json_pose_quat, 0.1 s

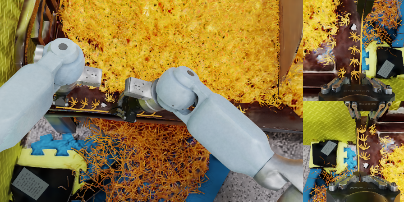R 490 108 10, 15 56 -82, 97 -26 0, 4. L 537 230 23, 4 17 -98, -97 25 0, 19. Camera 114 58 1286, 29 -5 -96, -17 -99 0
{"right": {"position": [0.490, 0.108, 0.010], "rotation": [0.185, -0.756, -0.580, -0.240], "gripper": 0.004}, "left": {"position": [0.537, 0.230, 0.023], "rotation": [0.068, -0.608, 0.789, 0.055], "gripper": 0.019}}

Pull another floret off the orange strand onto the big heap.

{"right": {"rotation": [0.186, -0.756, -0.580, -0.240], "gripper": 0.000}, "left": {"position": [0.540, 0.230, 0.047], "rotation": [0.069, -0.608, 0.789, 0.053], "gripper": 0.000}}
